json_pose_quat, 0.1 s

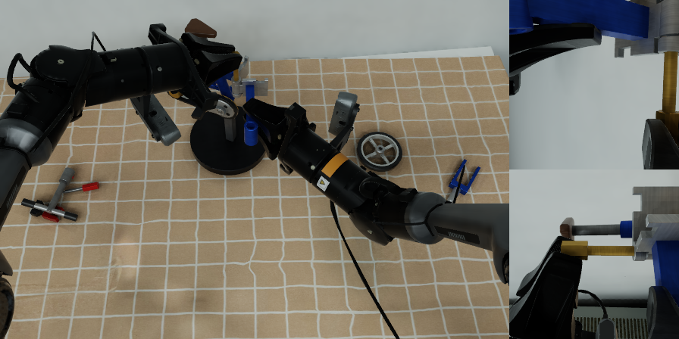R 420 -26 198, 77 63 0, 0 0 -100, 18. L 463 4 264, 39 -84 -37, 90 43 -2, 13. Camera 12 26 776, 48 -6 -88, -13 -99 0
{"right": {"position": [0.420, -0.026, 0.198], "rotation": [0.640, -0.639, 0.301, -0.304], "gripper": 0.018}, "left": {"position": [0.463, 0.004, 0.264], "rotation": [0.469, 0.437, 0.703, -0.308], "gripper": 0.013}}

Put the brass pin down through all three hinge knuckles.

{"right": {"gripper": 0.000}, "left": {"position": [0.463, 0.004, 0.262], "rotation": [0.471, 0.437, 0.702, -0.308], "gripper": 0.000}}
